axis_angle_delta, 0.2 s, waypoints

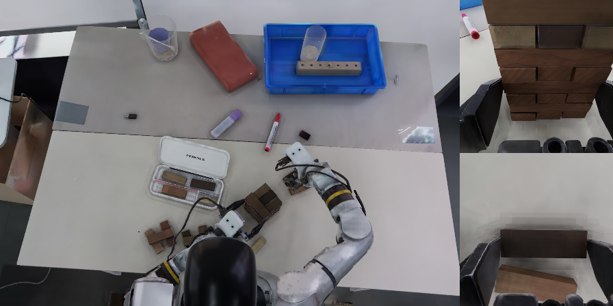R 344 -195 18, 30 21 -93, 57 -82 0, 68. L 232 -73 41, 63 -75 -21, -77 -64 1, 71. Camera -16 -16 1086, 37 1 -93, 1 -100 0

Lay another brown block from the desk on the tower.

right position: -0.3 0.9 4.0; rotation: 0.01 0.02 1.00 10.0; gripper: 5.6
left gripper: 5.7
